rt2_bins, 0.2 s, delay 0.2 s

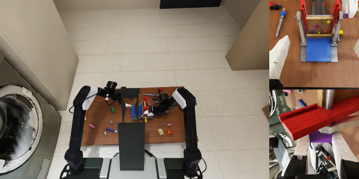R 319 -99 413, -2 81 -58, -1 -58 -81, 33. L 397 24 496, 0 -89 -46, -100 0 0, 100. Camera -175 -26 1455, 57 1 -82, 0 -100 -2

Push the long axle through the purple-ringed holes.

0 127 130 127 93 128 129 255 128 128 128 128 128 128 0
